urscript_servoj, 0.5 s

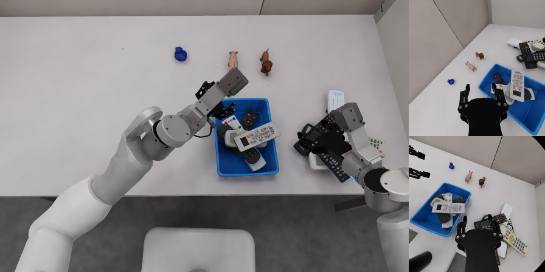R joints -20 47 17 -127 35 53 17, 419 -322 168, 76 25 -60, 41 -90 14, 64. L joints -40 17 44 -105 -35 66 10, 510 -87 196, 66 -48 -57, -70 -67 -24, 67. Camera 148 -5 849, 36 -5 -93, -4 -100 3
servoj([-0.3440, 0.8261, 0.3027, -2.2217, 0.6113, 0.9201, 0.2891]) # right
rq_move(29) # right
servoj([-0.6939, 0.3011, 0.7710, -1.8258, -0.6075, 1.1519, 0.1716]) # left
rq_move(21) # left

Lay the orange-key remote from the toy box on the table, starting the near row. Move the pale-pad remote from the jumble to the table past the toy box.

servoj([-0.6571, 1.1177, 0.6469, -2.1778, 0.6550, 1.0677, 0.5400]) # right
rq_move(31) # right
servoj([-1.5812, 0.0233, 1.5765, -1.1541, -1.6461, 1.1885, 0.1253]) # left
rq_move(23) # left
